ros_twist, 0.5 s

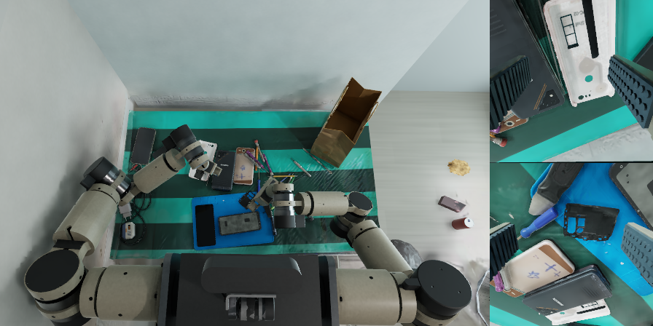R 307 -40 74, 13 18 -98, -80 60 0, 75. L 416 160 82, 25 7 -97, 40 90 17, 60. Camera 72 13 1226, 30 0 -95, 2 -100 1

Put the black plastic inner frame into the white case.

right_twist: {linear: {x: -0.011, y: -0.090, z: 0.027}, angular: {x: 0.00, y: 0.00, z: 0.02}}
right_gripper: {position: 0.076}
left_twist: {linear: {x: 0.000, y: 0.000, z: 0.000}, angular: {x: 0.00, y: 0.00, z: 0.00}}
left_gripper: {position: 0.062}
